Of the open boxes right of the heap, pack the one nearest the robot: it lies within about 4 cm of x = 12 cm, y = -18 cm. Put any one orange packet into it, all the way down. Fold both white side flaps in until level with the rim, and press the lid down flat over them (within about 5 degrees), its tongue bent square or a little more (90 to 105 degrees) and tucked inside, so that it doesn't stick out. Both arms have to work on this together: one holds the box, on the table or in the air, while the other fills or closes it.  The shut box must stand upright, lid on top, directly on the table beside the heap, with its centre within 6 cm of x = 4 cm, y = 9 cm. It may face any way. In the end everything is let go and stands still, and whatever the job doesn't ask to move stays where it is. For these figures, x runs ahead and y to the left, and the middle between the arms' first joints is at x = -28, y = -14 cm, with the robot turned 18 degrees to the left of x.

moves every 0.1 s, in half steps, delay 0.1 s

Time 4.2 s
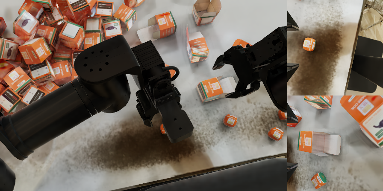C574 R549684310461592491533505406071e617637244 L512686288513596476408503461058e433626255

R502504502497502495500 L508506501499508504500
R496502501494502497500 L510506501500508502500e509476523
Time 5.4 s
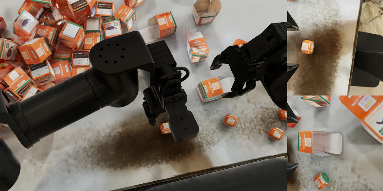C574 R548686311462592489530501405071e620632249 L514688289509597476405500468058e437622259

R489550494498502498494 L504550486500500502492
R489542492498502498494e497498510 L502544486500500502492
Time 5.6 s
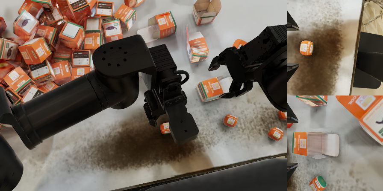C574 R548690311463592489529501404070e619632249 L515692288509597476405500468056e438623259

R489534492e500492512 L502536486498500500494
R498518498 L501522490
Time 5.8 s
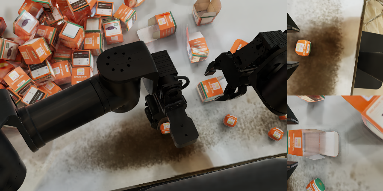C574 R546694310463592489528500404066e618633250 L515696287508597476405500468051e439624258

R494514497 L501516494
R492516499 L503516494e504498503
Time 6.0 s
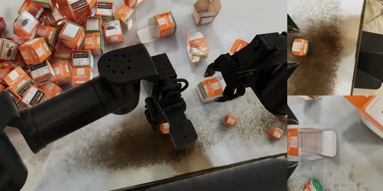C574 R546696310463592489529500404065e618632250 L515698287509597476405500468050e439625258

R492516499 L501518492
R494512499 L499514496
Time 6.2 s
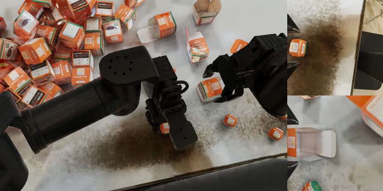C574 R545698310463592489529500404065e618633250 L515700286509596475405500468050e440625258

R494510499 L500512498
R492512497e501496508 L501512496
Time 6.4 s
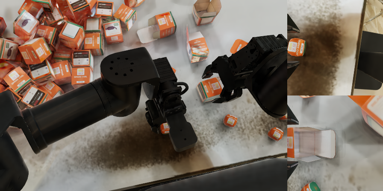C574 R545699310463592489529500404065e617633250 L515701286509597476405500468050e440625258

R494512497e501496508 L501514494
R498510498 L501514494
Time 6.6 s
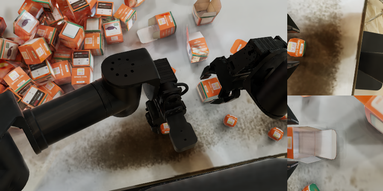C574 R544700310463592489529500404065e617633251 L515702286509597476405500468050e440625258

R498506500 L501508496
R496502499500500500460 L501504496500500500460
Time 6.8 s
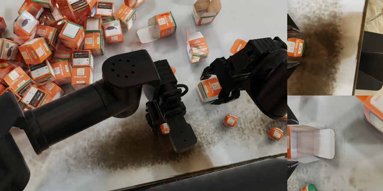C574 R544701309463592489529500404065e617633251 L515703285508597476405500468050e440626258

R498500500500500500460 L500502498500500500460
R498500500500500500460 L500502498500500500461
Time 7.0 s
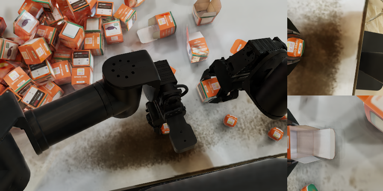C574 R544701309463592489528500404051e617633251 L515703285508597476405500468035e440626258

R498500500500498500460 L500502498500500500470
R498500500500498500460 L500502498500500500471
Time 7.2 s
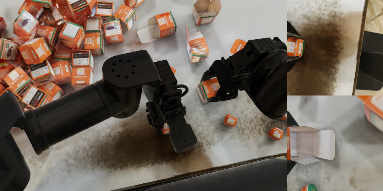C574 R544701309463592489529500404047e617633251 L515703285509597476405500468029e440626258

R498500500500500500460 L500502498500500500471
hold
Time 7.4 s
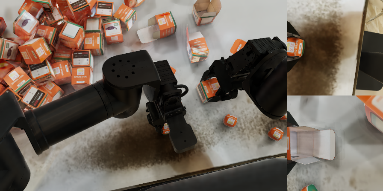C574 R544701309463592489529500404047e617633251 L515703285508597476405500468029e440626258

hold
hold
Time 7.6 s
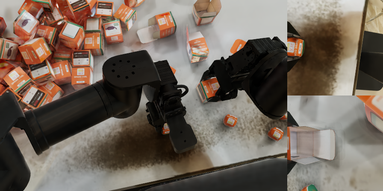C574 R544701310463592489529500404047e617633251 L516703285509597476405500468029e440626258

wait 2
R500488500 L500488498
R500476500 L500476498
R502452502 L500450502
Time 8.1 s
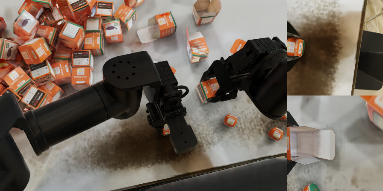C574 R544700309463592488529499404047e617633251 L516702284508597475405500468029e440626258

R501432506 L499428508
R501424508 L501420510
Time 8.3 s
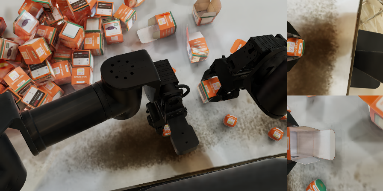C574 R544695308464592488529499404047e618632252 L515698284508596475405499468028e438625258

R501424506 L503422508
R501454506 L501452508
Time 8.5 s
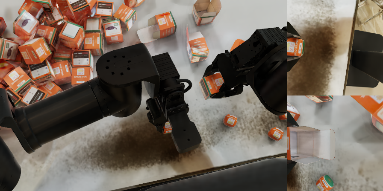C574 R544688309463592488529499404047e619630253 L515690284508596475405499468028e437623258

R501482506 L501478508
R504498503 L497494506
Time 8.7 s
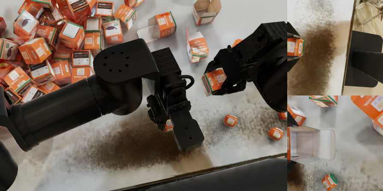C574 R544684309463592489529500404047e620629254 L516687284508597475405500468028e436622259

L499494504
L499494504
L499494504
L499496504
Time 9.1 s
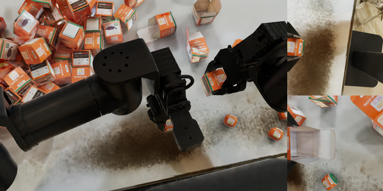C574 R544684309463592489529500404047e620629254 L516686284508597476405500468028e436622259

hold
hold
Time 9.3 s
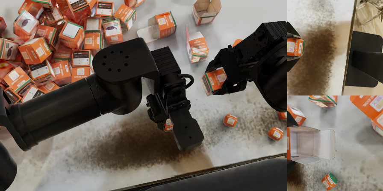C574 R544683309463592489529500404047e620629254 L516686285509597476405500468028e436622259

hold
R494496499512488502490 L498492502
R486490498522476503490 L493486503
R483490494528472504490 L493480503
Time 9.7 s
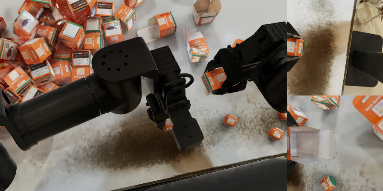C574 R543683310463592492534505406047e621628253 L515685285508597476405500468028e435621259

R483492492528472504490 L493480503502502498490e486474512
R482496487526472504490 L495478503e486470514
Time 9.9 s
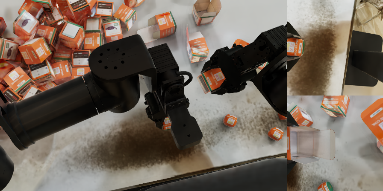C574 R541681310462592498543516411047e623627252 L515683285509597476405501468028e434620260

R480498487526472504490 L489480505
R478500485526470502490e521478495 L492480501502502500490
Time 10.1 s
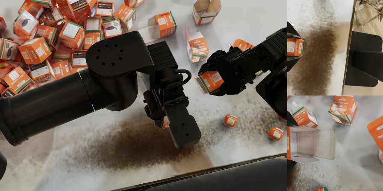C574 R539680309460592503551525418047e625625251 L514681285509597476405501469028e433617261

R478500485528470502490e519480497 L492480501
R478498487528472504490 L492476503502504498490e487474508
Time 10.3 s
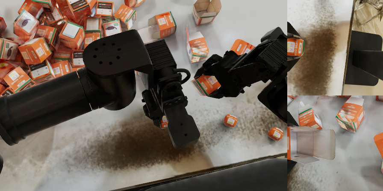C574 R537680308459591508559533427047e627623250 L513679285509597477405501469028e432616261

R476500486526472504490 L491476505e486468510
R474504484526472502490 L487476506
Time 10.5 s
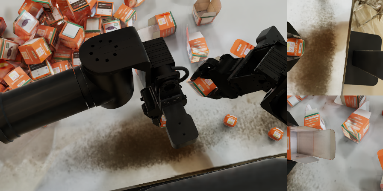C574 R535680307456589514565542437048e629622250 L512676286510597477405502470028e430614262

R472504484528470504490 L487478504504502501490
R472506482526470504490 L488478502504504499490
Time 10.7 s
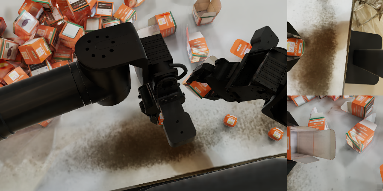C574 R532680307454587518571548448048e629621249 L511674286509597478404502471028e429611262

R474508482526472502490 L489476505
R470508484526472504490 L487476504e485470506
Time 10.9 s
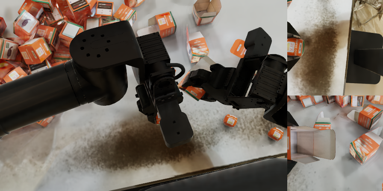C574 R529680305451584522575554461048e630621249 L510672286509597479404503472028e428610262

R468508481526472504490 L487474504502504498490e485466506
R470510484526472504490 L483476506504504499490
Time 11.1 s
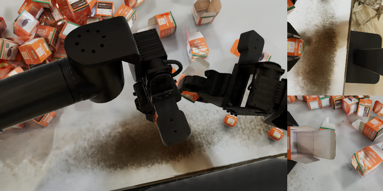C574 R526680304447581525577558474048e630621249 L509669287510597479404504472028e426608262

R468510483526472504490 L485476504504504499490
R468510485528472502490 L483476506
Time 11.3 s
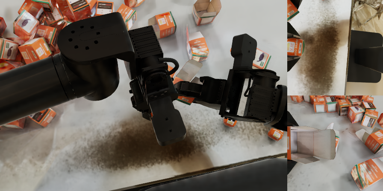C574 R523681303444578527578561488048e630621248 L507667287510597480404504473028e425605262

R464510483528470504490 L483474506504504499490
R464512483526470504490 L481476507504504499490e480470499
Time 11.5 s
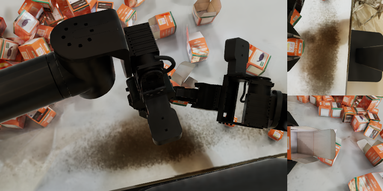C574 R519682301440574529578562503048e629622249 L505665288510598481403505474028e423604262

R464512485526472504490e486520496 L481474505503506496490e482466499
R462512486526472504490e484522496 L477474509504506499490
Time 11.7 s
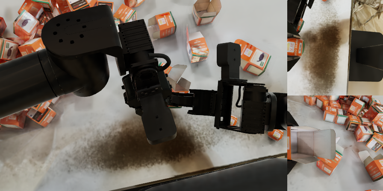C574 R516683300436570530576562518048e628623249 L504662288511598481403506476028e421601262

R462512486526472504490 L477476507504504499490
R462512486528472504490 L477478507504504499490
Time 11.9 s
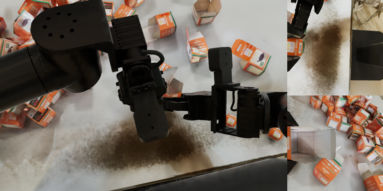C574 R512684299432567530573561531048e627625248 L501659289511598483403507478028e419599261

R460512484528472504490 L473480508505506497490
R460514484526472504490 L473480508507508497490
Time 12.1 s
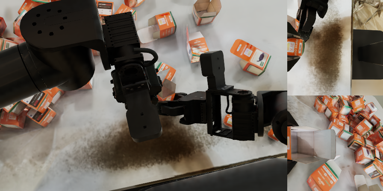C574 R508685298428562530568558545047e625626249 L499657290512598484402508479028e417597260

R460514486526472504490 L472480510507506497490e477476489
R459514488526472504490 L472480510507506497490e479474489
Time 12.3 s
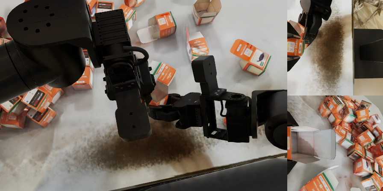C574 R504686297424558529562554557047e623628250 L496655291513598485402510482028e415596259

R457514488526472504490 L468484510507506497490
R457514490526472504490 L473496506507508497490
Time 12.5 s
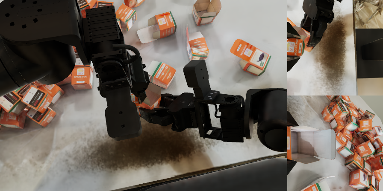C574 R500687296420555526555548568047e621630251 L493653292513598487402511484028e413594258

R457512492528472504490 L477504507507510495490
R456512494528472504490 L477508507509510495490
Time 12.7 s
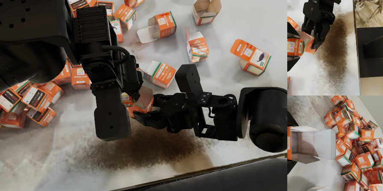C574 R496688295417551523547542578047e618631252 L490653292514598489402513488028e411593256

R457514492526472504490 L475512508509508495490
R456514494528472504490 L481518505507510495490
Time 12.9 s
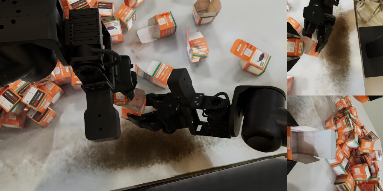C574 R492689295414548520539534586047e616633253 L488654293516598492402515492028e409593255

R454512495528472502490 L483524504507510495490
R458512496524474501490 L490532501505508497490
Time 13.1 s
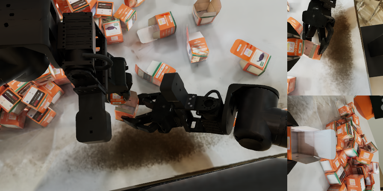C574 R488690294412545516529525592047e612634255 L486655294517598495402517496028e408593254

R464508499522478503490e467518507 L494532499504506499490
R472508498518482503490e471516502 L498530498502504498490
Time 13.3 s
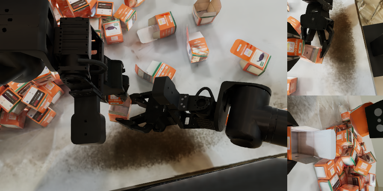C574 R484691294410543512521517596047e609636257 L485658295518598497402518499028e408594253

R482504497508490501490 L501518496
R486502500506492501490 L498518498500502498490
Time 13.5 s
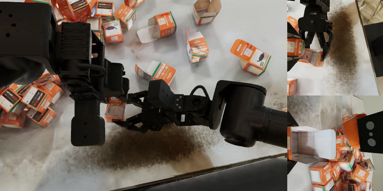C574 R481692294410542509515512598047e606637257 L485660294519598497402519500028e408595252

R484502500508490501490 L498518498
R484504498508490501490 L496518497500502498490
